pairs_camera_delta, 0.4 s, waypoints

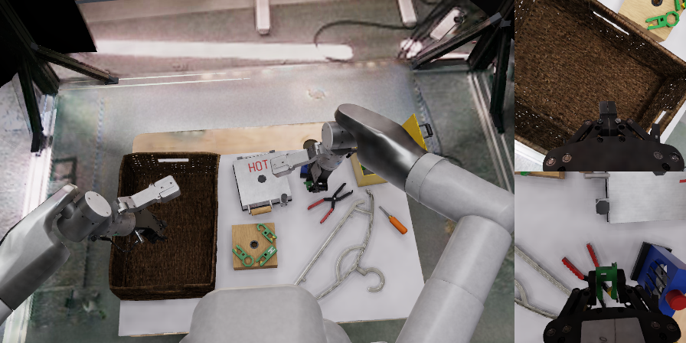R 142 31 1198, -17 43 89, -19 -90 40, 21. L -221 124 1068, 37 15 92, 56 75 -35, 0. Camera 1238, -2 -41 -91

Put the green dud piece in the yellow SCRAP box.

R: position x=+48 y=-28 z=+6 rotation rx=+0.2 ry=+3.6 rz=+8.9 grip=-21 | L: position x=+0 y=+0 z=+0
